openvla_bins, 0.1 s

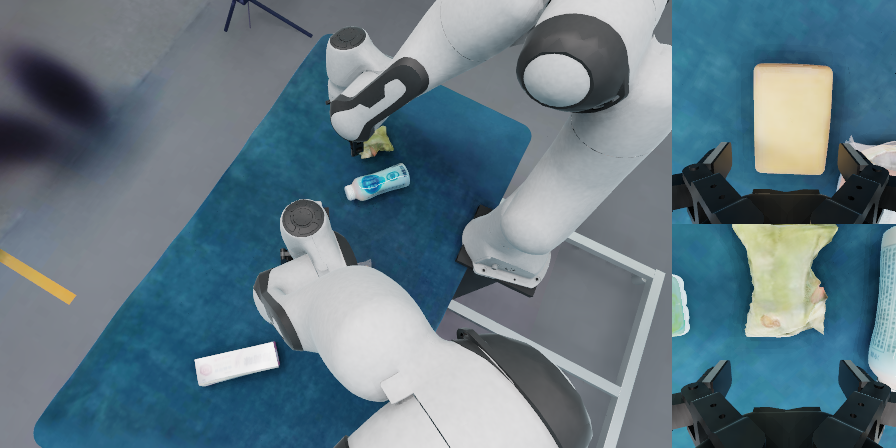R 34 -223 1031, 4 39 92, 34 86 -38, 85. L -54 89 940, 0 30 95, 100 -8 3, 85. Camera 989, 0 -30 -95

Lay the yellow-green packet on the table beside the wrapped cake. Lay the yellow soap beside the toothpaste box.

128 128 128 128 128 128 255 128 127 129 128 128 128 254
